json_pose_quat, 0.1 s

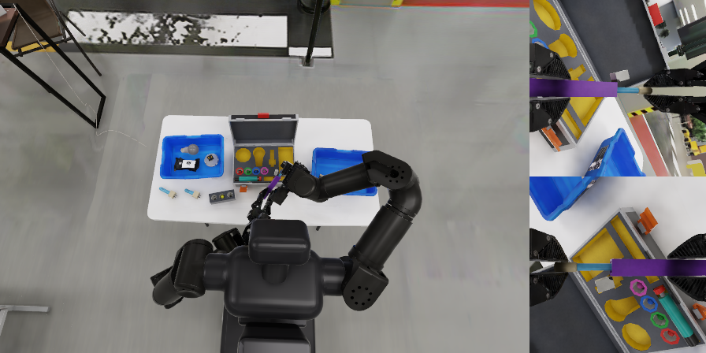R 441 -56 243, 52 8 -85, 39 86 32, 12. L 343 21 157, 91 -31 -27, -39 -86 -32, 21. Camera 26 19 1330, 31 2 -95, 5 -100 0
{"right": {"position": [0.441, -0.056, 0.243], "rotation": [0.252, 0.238, 0.932, 0.106], "gripper": 0.012}, "left": {"position": [0.343, 0.021, 0.157], "rotation": [0.003, -0.751, 0.262, -0.606], "gripper": 0.021}}

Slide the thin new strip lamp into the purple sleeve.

{"right": {"position": [0.436, -0.052, 0.238], "rotation": [0.250, 0.237, 0.933, 0.107], "gripper": 0.000}, "left": {"rotation": [0.002, -0.751, 0.262, -0.607], "gripper": 0.008}}
